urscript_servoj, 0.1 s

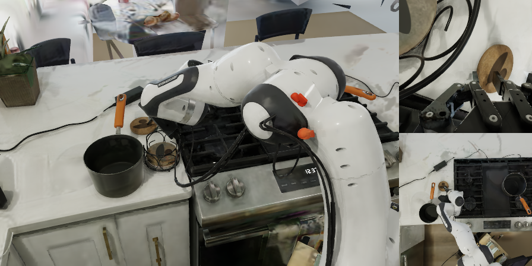R joints -13 26 -6 -106 39 162 40, 725 -242 28, 55 -1 -83, 83 -3 55, 31. Camera 83 480 757, 41 -66 -62, -85 -53 1
servoj([-0.2204, 0.4608, -0.1020, -1.8443, 0.6871, 2.8307, 0.6923])
rq_move(167)

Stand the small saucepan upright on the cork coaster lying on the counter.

servoj([-0.2116, 0.3317, -0.1176, -1.9602, 0.6673, 2.8259, 0.6919])
rq_move(128)
